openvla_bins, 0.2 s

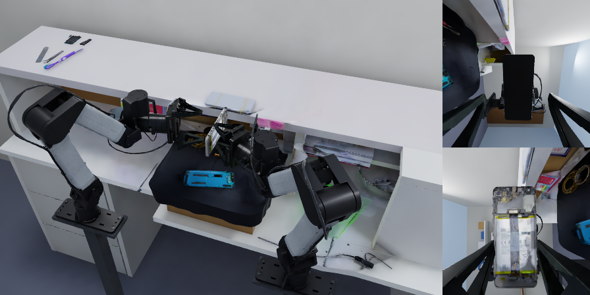R -7 -34 1193, -69 -48 55, 1 75 67, 69. L -68 -63 1231, 100 6 -5, 1 -75 -66, 98. Camera 1144, 0 -74 -67

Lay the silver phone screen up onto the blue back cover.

128 128 128 128 128 128 145 128 128 128 128 128 128 255
